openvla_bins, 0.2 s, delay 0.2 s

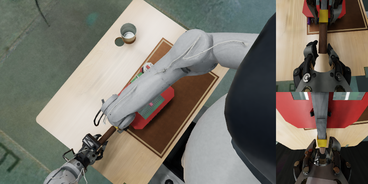R -83 134 1010, -7 27 96, 73 67 -13, 41. L -153 208 1007, 51 -52 69, 77 63 -9, 28. Camera 1109, 0 -17 -98

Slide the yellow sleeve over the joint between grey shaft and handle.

128 127 128 128 128 128 76 128 128 127 128 128 128 46
